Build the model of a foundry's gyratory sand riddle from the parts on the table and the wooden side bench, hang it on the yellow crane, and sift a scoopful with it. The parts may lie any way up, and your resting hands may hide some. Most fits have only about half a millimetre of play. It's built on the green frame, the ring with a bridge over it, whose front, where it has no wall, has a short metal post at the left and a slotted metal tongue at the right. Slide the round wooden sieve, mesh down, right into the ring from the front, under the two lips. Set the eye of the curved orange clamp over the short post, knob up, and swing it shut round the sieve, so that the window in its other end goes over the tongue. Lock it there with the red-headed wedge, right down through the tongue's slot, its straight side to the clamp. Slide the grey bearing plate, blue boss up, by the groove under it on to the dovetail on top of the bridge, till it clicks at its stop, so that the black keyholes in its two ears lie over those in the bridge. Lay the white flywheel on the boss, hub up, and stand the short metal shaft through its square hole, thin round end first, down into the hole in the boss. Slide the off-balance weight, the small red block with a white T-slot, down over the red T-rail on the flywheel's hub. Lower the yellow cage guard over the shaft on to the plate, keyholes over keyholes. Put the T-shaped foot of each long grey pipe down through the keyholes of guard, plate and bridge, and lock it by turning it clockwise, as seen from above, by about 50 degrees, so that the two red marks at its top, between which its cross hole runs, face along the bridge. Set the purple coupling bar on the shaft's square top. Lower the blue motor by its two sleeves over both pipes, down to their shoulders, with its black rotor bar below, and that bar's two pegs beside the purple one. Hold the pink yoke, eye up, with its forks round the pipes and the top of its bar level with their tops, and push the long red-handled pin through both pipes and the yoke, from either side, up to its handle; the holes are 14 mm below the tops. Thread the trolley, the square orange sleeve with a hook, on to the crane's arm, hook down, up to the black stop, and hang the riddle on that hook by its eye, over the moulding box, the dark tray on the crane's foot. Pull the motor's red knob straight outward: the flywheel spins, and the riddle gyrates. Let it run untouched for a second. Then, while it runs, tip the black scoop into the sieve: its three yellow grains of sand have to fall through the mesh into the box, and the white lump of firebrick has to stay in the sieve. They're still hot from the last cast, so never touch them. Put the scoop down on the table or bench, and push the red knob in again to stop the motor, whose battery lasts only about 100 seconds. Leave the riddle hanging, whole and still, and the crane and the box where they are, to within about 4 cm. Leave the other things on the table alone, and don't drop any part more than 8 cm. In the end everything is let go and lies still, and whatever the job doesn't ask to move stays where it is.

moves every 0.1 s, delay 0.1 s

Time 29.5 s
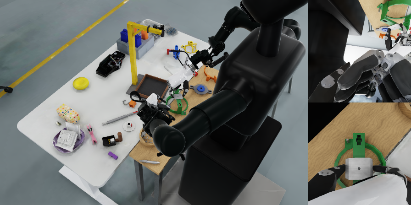C552 R535768470506586449401499486047e597674513 L518729426581540543447519583032e512652334

R500500500
R500500500500500500490
hold
hold
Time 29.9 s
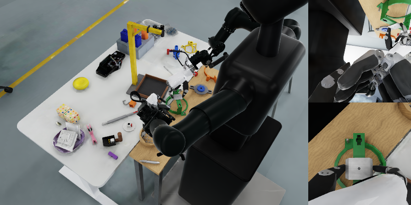C552 R535769470506586449401499486047e598676514 L518729426581540543447519583032e512652334

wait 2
R500500500500500500515
R500500500500500500515
R500500500500500500511
R500500500500500500505
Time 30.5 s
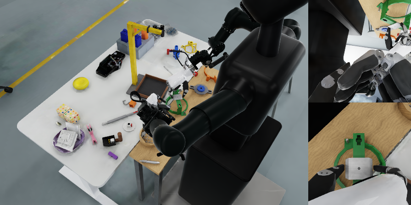C552 R535769470506586449401499486051e598676514 L518729426581540543447519583032e512652334

hold
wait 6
R499491505
R499483510
R497477515
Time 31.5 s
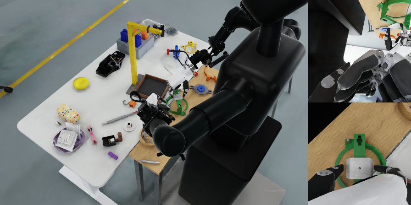C552 R535767470507586449401499485053e599674514 L518729426581540543447519583032e512652334

R497477515
R497485510
R499494504
R500499500
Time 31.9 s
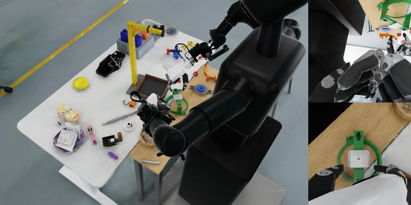C552 R534760474506586449401499486053e600669517 L518729426581540543447519583032e512652334

hold
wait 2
L497513493498500505500
L494527486497500510500
L495532484496500510500
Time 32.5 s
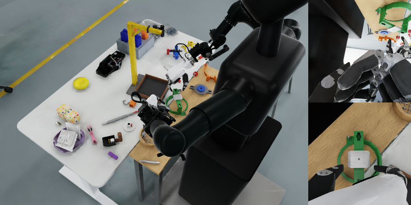C552 R534760474506586449401499486053e600668517 L517732424579545542447517583032e512652334

L496532484496501510495
L494532484496500511495
L494533484496500511500
L495533484496500510500
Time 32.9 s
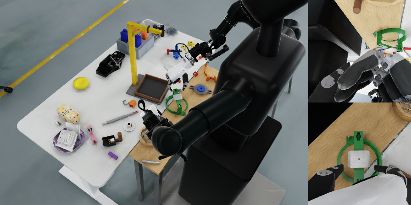C552 R534760474506586449401499486053e600668517 L514745418570559539445512583032e511655335

L495534484496500510500
L495533484496500511500
L495533484496500511500
L495533483496500510500
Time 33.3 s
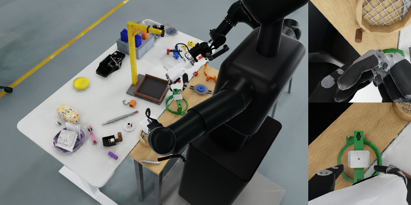C552 R534760474506586449401499486053e600668517 L512758411559572535444506582032e509660337

L496531484496500509500e500522501
L498520490497500506500e503516497
L498517492498499504500
L497517492498499505500
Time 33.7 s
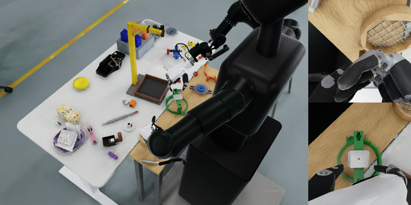C552 R534760474506586449401499486053e600668517 L510768406551580532444503583032e508667338

L497516492498500505500
L499513494498500504500
L498510495499500503500e505511496
L499508496499500502500e506510493
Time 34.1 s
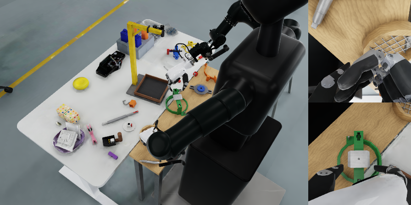C552 R534760474506586449401499486053e600668517 L509773404545584530443501582032e508671339

L499508495499499502500
L498508496499499503500
L499507498
L499507497499500502500
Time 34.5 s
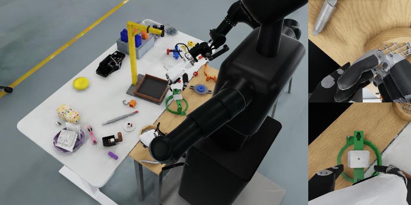C552 R534760474506586449401499486053e600668517 L508776402542586529443500582032e510674338

L499504498e504505496
Le504503495
hold
hold
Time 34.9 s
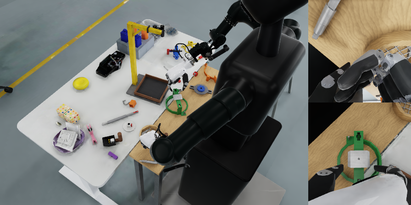C552 R534760474506586449401499486053e600668517 L508777402541587528443500582032e511675337

hold
hold
L500504503
L500507507500499500500
L501509510
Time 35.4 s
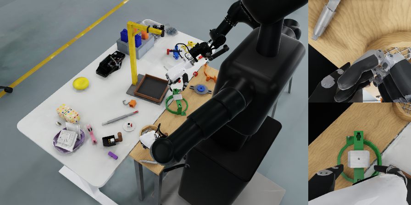C552 R534760474506586449401499486053e600668517 L508778402541587528443500582032e511676337

L501509510
L500510509e505515500
L500510509e507515498
L501506505500499500470
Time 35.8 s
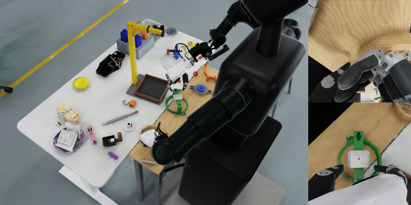C552 R534760474506586449401499486053e600668517 L508782406540587528443500582032e511681339

L502502503500499500470
L501500501500499500494
L501500501500500499494
L501500501500500499494
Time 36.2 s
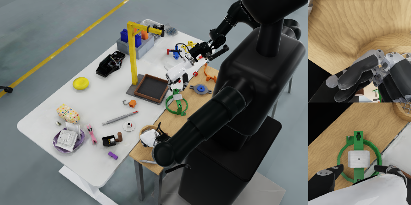C552 R534760474506586449401499486053e600668517 L508783407540587529442500581011e512682339

L500491501
L500481500
L498475501
L498473501
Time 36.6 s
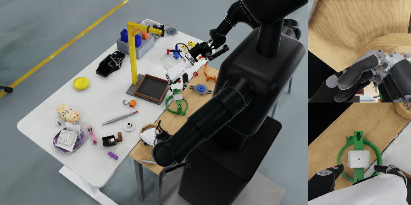C552 R534760474506586449401499486053e600668517 L509778407541587528442501582011e512679337

L499483501
L499494501e503498495
Le503502497
hold
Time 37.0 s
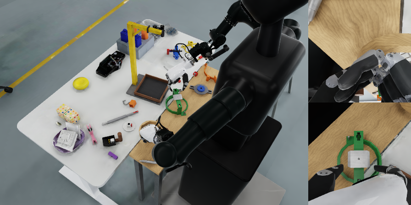C552 R534760474506586449401499486053e601668517 L508773407540587529442500581011e512675335

hold
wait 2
R503497505500502499500
R505495510500504499500
R506493513500505499500
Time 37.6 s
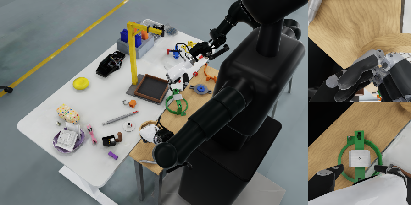C552 R535759475506586449401499487053e601668517 L508773407540587529442500581011e512675335

R506493513499505498500
R506493514499505498500
R506492513500505499500
R506492513500505499500
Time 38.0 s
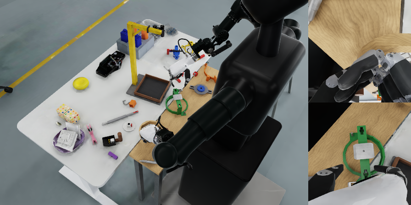C552 R537757480504585448400502494053e605665519 L508773407540587529442500581011e512675335

R504495509500503499500
R504497510500503499500
R506497511499504498500
R507497514499505498500
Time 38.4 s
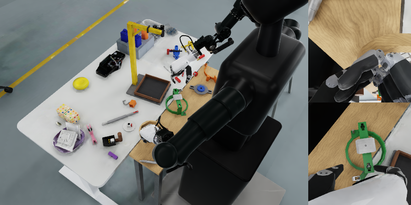C552 R538755484503585447400503499053e607662521 L508773407541587529442500581011e512675335

R507496514499505499500
R508496514499505498500
R508497514500506498500
R506497512500505499500e512499505
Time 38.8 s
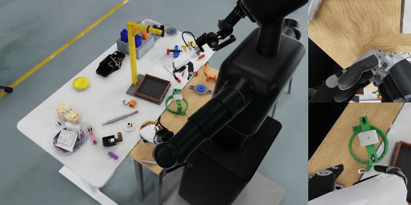C552 R541753490501584446400506507053e611660523 L508773407541587529442500581011e512675335

R506499512499504499500e512501505
R508502514499505498500
R508503514499506498500
R508503514499506498500
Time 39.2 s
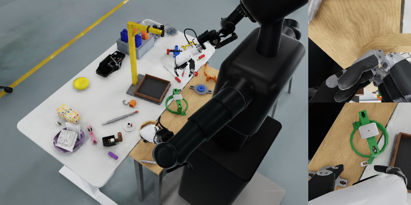C552 R543752495499584446401507513053e615660524 L508773407541587529442500581011e512675335

R509504513499505497500
R509504513499505498500
R507503512499505498500
R507504510499504498500
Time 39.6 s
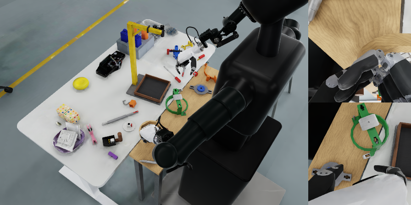C552 R546753500497583445403510520053e618660525 L508773407541587529442500581011e512675335

R506504509500503499500
R506505508500504499500
R505504508500504499500
R505504506
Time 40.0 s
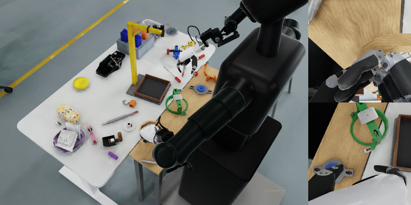C552 R547754503496583445404512525053e619660526 L508773407541587529442500581011e512675335

R504504506499502499500
R504504506499502499500
R504503505500502499500
R504503504500502499500
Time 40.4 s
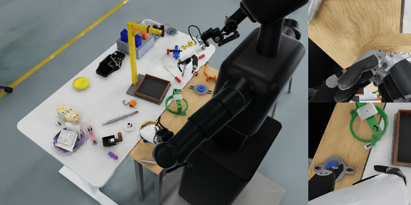C552 R548755505495583445405513527053e620660526 L508773407541587529442500581011e512675335

R504503504499502499500
R504503504
R504503504500502499500
R504503504
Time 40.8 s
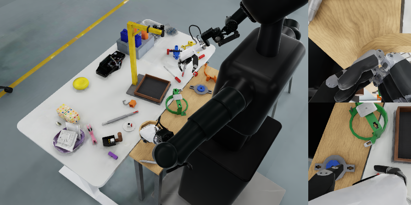C552 R549756507495583444405513529053e621661526 L508773407541587529442500581011e512675335

R504503503499502499500e506505502
R504503504e506505502
R505505505500502499500
R504504505500502499500
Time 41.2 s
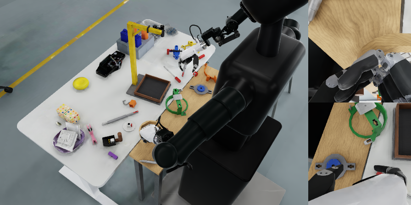C552 R550757508494583444406514531053e622662527 L508773407541587529442500581011e512675335

R503503504
R503502503
R503502501
R502502500
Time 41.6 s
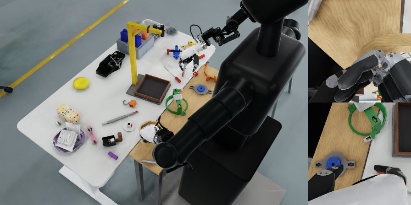C552 R550757510494583444406515532053e623662527 L508773407541587529442500581011e512675335

R502502500
R502502500
R502501500
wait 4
L507483515498501495493
L514467530497503490493
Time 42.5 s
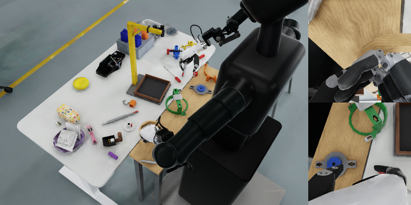C552 R551758510494583444407515533053e623662527 L509772407542586527442503581011e512675335

L514456542498505489493
L513456541497504489493
L513456543498504490493
L514458544498505490493
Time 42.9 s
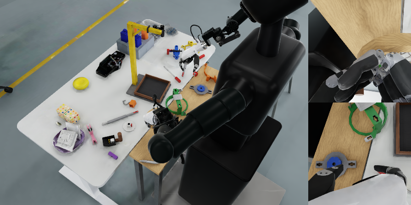C552 R551758510494583444407515533053e623662527 L516757421558579520447518583011e508670339

L514459544498505489493
L513460545498504489493
L513463546497504489493
L514464546497505488493
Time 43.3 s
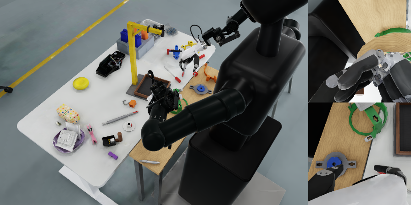C552 R551758510494583444407515533053e623662527 L523741438573567513456532584011e502670351

L514466547497504488493
L515468548497504488493
L514474542497504489493
L511479535497503491493e499484543
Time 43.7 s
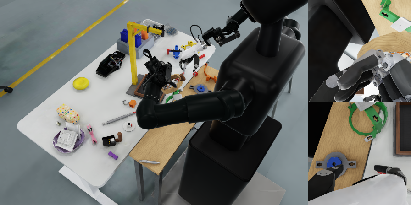C552 R551758510494583444407515532053e623662527 L530728456586551504469544584011e498669370

L509483530497502492493e501481537
L505489521498502496493
L505492517499501497493
L506492516499501496493
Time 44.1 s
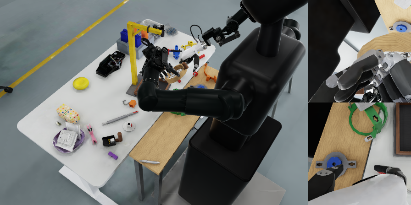C552 R551758510494583444407515532053e623662527 L534722466591542500477550583011e498665384

L505492516498502496493e504484521
L504493513499501496493e505482519
L502495510499501498493
L502497508
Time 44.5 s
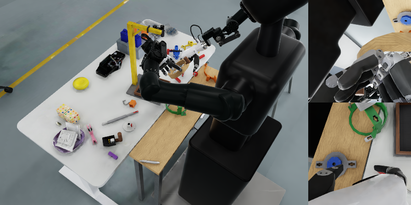C552 R551758510494583444407515532053e623662527 L536719471593536498481553583011e500661391

L503497508499501499493
L502497507499500498493e504490510
L502497507e504489510
L501497507500501499493
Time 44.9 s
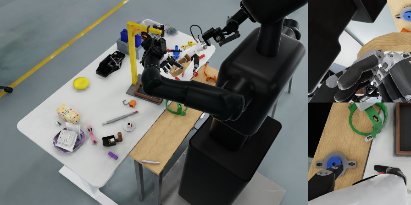C552 R551758510494583444407515532053e623662527 L537718474594533497484555582011e501659395

L501498505
L500500502
hold
hold
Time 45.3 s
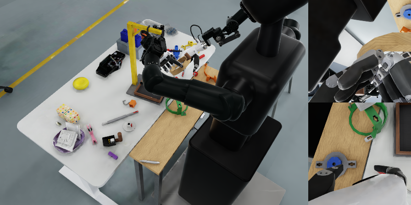C552 R551758510494583444407515532054e624661527 L537717475595532496485555582011e502658396

hold
R504478504498506496496
R509457507496512492500
R506441511496514493495
R506441510496514493500
R504442508495514493493
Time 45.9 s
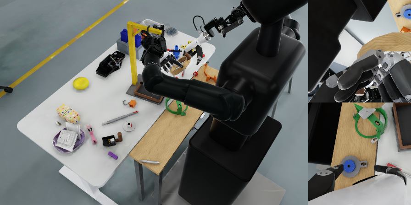C552 R555742511494579439416529546052e630651527 L537717475595532496485555582011e502658397

R502444504494513493494e521480495
R498448499493512493492e513484495
R499455495491513492494
R490458488490511493493
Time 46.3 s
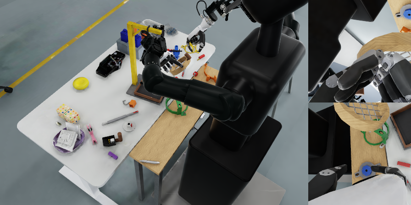C552 R557722511491573432432545557041e636642525 L537717475595532496485555582011e502658397

R485462483489510494495
R487476484492506496500
R489487488496502498500e485483491
R491492488496502498500e485482490
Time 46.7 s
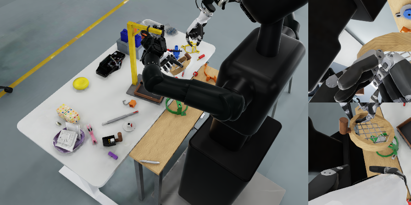C552 R553710505488563423444559558035e633637522 L537717475595532496485555582011e502658397

R488487488497501500500
R490490489497502499500
R492492490497502498500
R492493490497501499500e488487490
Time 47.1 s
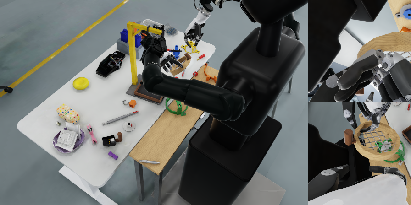C552 R550707501487559420448564556035e628632519 L537717475595532496485555582011e502658397

R493495491497501500500e488485488
R491492490498500501500
R492494491498500500500
R494496493498500500500
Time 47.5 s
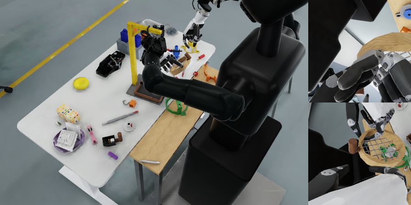C552 R548705497485555418449567554035e624628516 L537717475595532496485555582011e502658397

R494497493498500500500e490489490
R495497493498500500500e489487487
R493494492499499501500
R495496494
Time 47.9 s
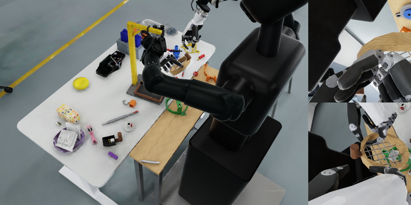C552 R546705495485552416450569552035e621626513 L537717475595532496485555582011e502658397

R497498496499500500500
R497497496498500500500e491490489
R496497496e490489487
R494495494500499500500
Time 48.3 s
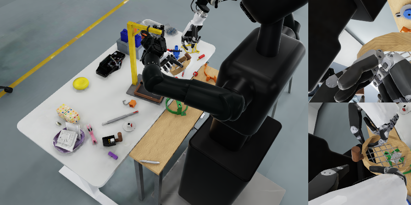C552 R545704493484550415451571551035e619624511 L537717475595532496485555582011e502658397

R496497495
R497498496499500500500
R496498496
R496498496499500500500e492493490
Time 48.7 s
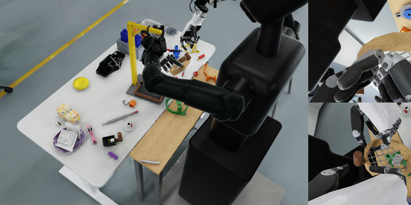C552 R544703492485549414451571550035e617622509 L537717475595532496485555582011e502658397

R497498495498501500500e491492488
R496496494
R497497495
R498498497
